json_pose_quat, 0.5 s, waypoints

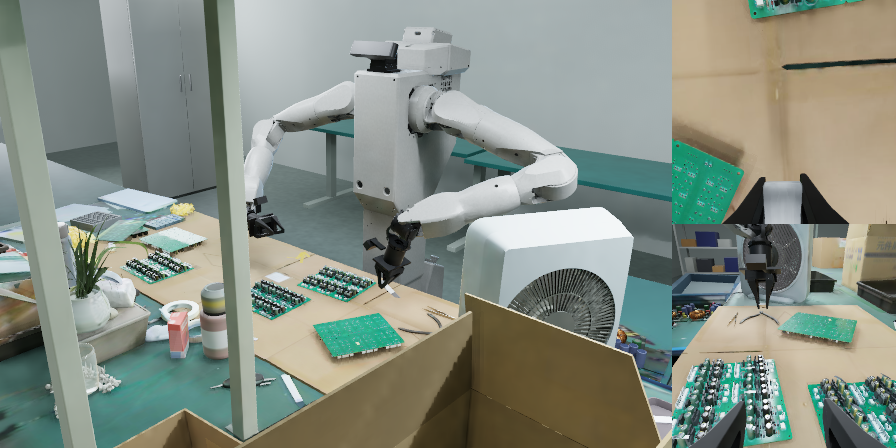R 412 -200 161, 8 100 0, 100 -8 1, 43. L 393 244 99, 1 -32 -95, -100 7 -3, 19. Camera 1692 1201 876, -70 -62 -34, -66 75 0
{"right": {"position": [0.412, -0.200, 0.161], "rotation": [0.476, -0.520, -0.481, -0.521], "gripper": 0.043}, "left": {"position": [0.393, 0.244, 0.099], "rotation": [0.106, 0.669, -0.725, 0.122], "gripper": 0.019}}

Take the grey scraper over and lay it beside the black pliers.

{"right": {"gripper": 0.045}, "left": {"position": [0.370, 0.312, 0.063], "rotation": [-0.007, 0.679, -0.734, -0.005], "gripper": 0.000}}
